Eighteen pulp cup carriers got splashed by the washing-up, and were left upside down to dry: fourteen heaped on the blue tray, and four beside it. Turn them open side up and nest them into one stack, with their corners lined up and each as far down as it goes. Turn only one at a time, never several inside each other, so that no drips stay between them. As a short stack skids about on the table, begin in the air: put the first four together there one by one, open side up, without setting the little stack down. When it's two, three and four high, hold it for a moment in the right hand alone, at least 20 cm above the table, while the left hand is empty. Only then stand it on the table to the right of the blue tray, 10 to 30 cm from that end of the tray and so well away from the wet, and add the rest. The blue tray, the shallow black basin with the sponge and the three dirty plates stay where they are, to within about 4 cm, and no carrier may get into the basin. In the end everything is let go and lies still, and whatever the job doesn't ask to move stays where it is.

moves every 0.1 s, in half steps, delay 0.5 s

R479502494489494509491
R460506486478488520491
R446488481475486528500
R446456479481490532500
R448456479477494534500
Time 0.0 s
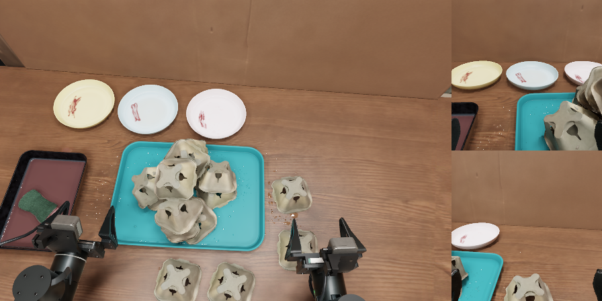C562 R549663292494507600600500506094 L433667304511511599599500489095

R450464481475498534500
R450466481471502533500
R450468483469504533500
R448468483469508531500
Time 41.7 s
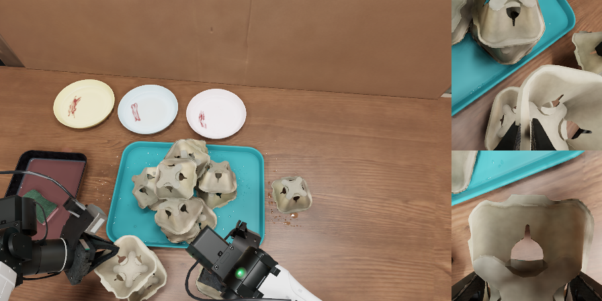C562 R501683271476596517588529463061 L447672279568570522564457437008

R502448538528488538490
R506450526525488534490 L526484498496502504493
R509450515523486532490 L550466495493506511493
R509452509523486530490 L562454494489504515493
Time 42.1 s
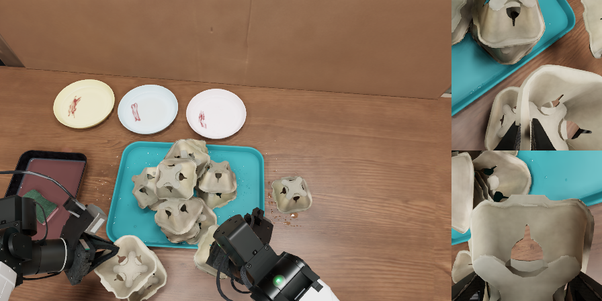C562 R501676281458583535578553467061 L447672279568570522564457437008

R512452501523486528490 L568466496487496515493
R516452495523486528490 L572486497487490515493
R517450492523486528490 L574498495485486515493
R519450486525486530490 L572502495487480513493
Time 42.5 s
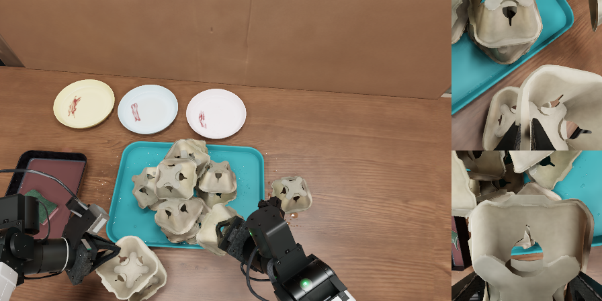C562 R504671288444568547566571476061 L451670278567572518562459433008

R518454482525484530490 L572504499491478511493
R518456478525484530490 L570508501493478511493
R518456476525484528490 L571516505495478507493
R517454472525484528490 L573520507498478502493
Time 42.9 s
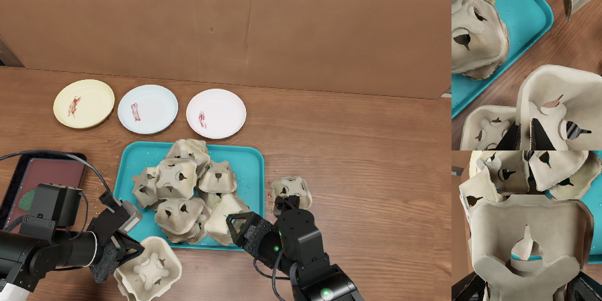C562 R509666291436553555554582484061 L465665277563577512559463429008

R517454472523484528490 L571526503500480500493
R517456470521484530490 L556552499498480498493
R517458470519482530490 L542578498496482496493
R513464469517482531490 L528594493492484499493
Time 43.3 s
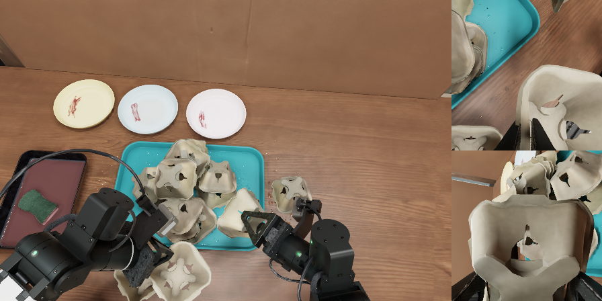C562 R515661291430535562541591496061 L479665275560579512562464430008

R503474472508482523490 L513576491492488503493
R493488472498484516490 L503566490494490503493
R490490479497486508490 L501558494496492498493
R491488485500490504490 L499560492496494500493
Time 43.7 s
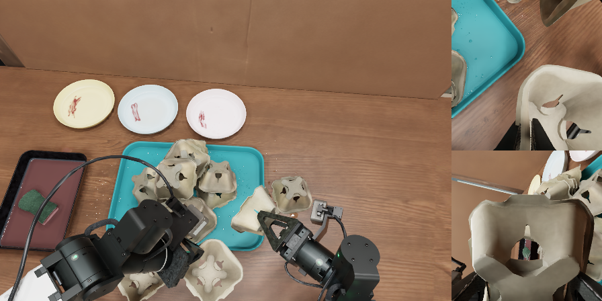C562 R521655291426515566529595511061 L493669276565574518563462432008

R493488489502492502490 L497558488494496503493
R495488490504494500490 L497550488496496500493
R495488490504494500490 L497544488
R497490492504494500490 L495542488
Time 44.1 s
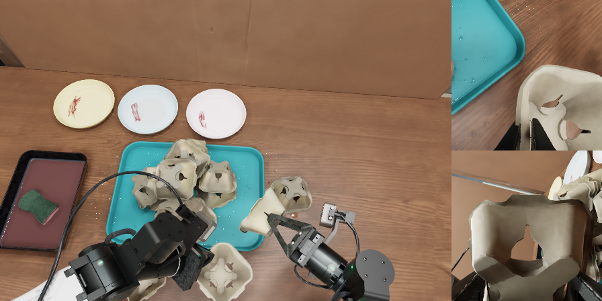C562 R522654288423506563519597514061 L496677277566572520564458436008

R500492496 L495542488496498502493
R500492498 L495540488
R500492500 L495540486496498502493
R500492500 L493532487
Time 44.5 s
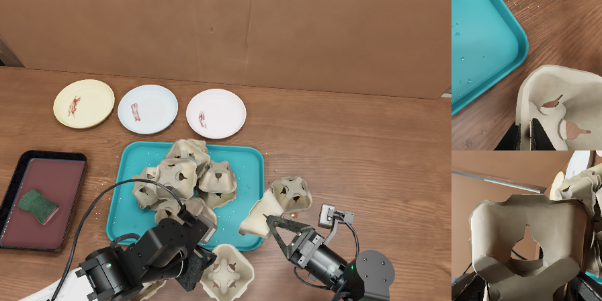C562 R522653288422505562518597515061 L497682277568571520564456437008

R500492502 L493528489
R502494502 L493522489
R500494502 L493522489
R500494502 L491522489
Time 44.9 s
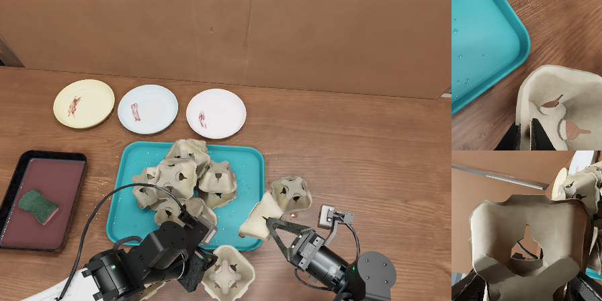C562 R522653287420504560517597515061 L498685277568570520564455438008

R500494502 L491520489
R500496502 L493516493
L498508496
L498504500
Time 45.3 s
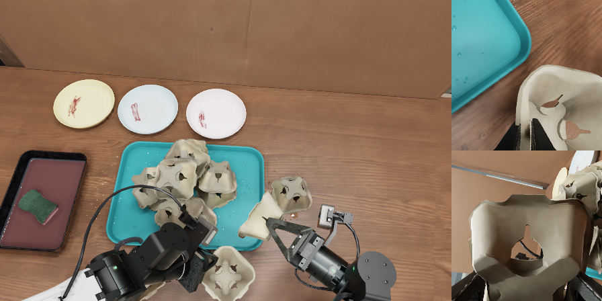C562 R522653287420504560517597515061 L498686277568570520564455438008

hold
hold
hold
hold
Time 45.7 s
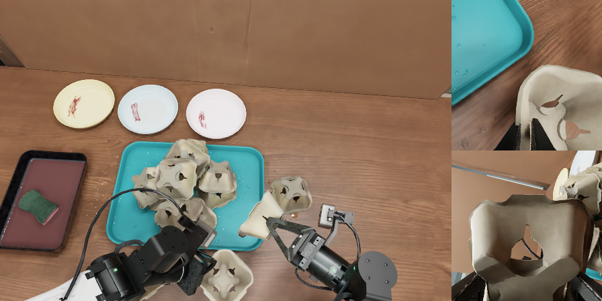C562 R522652287420504560517597516061 L497688275567571519565455438008

R500496500 L500526500498500496493
R500494500 L502552500497502494493
R500492500 L495566492494502499493
R500494500 L493560491492502501493
R498494500 L495538494
R494496501 L498530496
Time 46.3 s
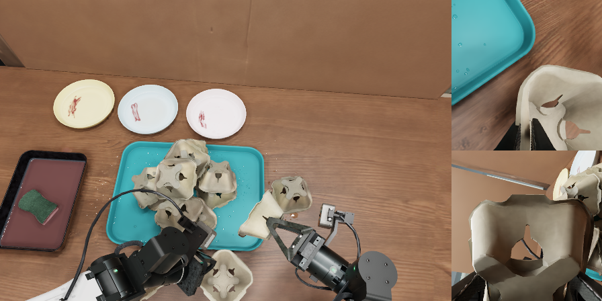C562 R522652287420504560518597517061 L498689276569570521564455438008

R492498501 L498522498
R490498501 L498518498
R488500501 L498510500
R488500501
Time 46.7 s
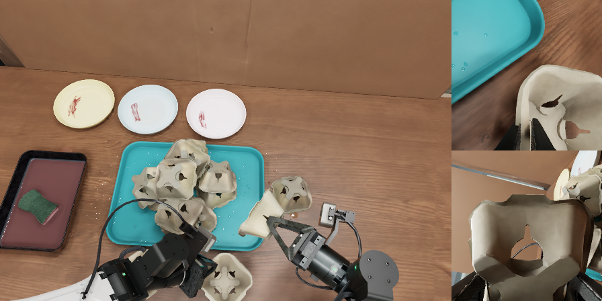C562 R522651287420504560518597517061 L497699275569569520564454438008

R488502501
R488502503
R486502503496504502490 L498500500498500500539
R486502503496504502490 L500500500498500500539
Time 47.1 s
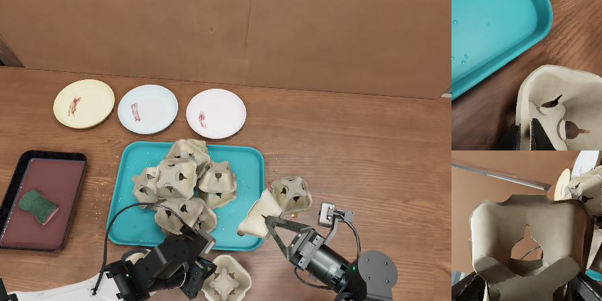C562 R521650287420504560518597517061 L497702274569570519564454438008

R486504505494504505490 L500500500498500500524
R488506505494504505490
R486504503494504505490 L487476495
R486506503494504505490 L475454492
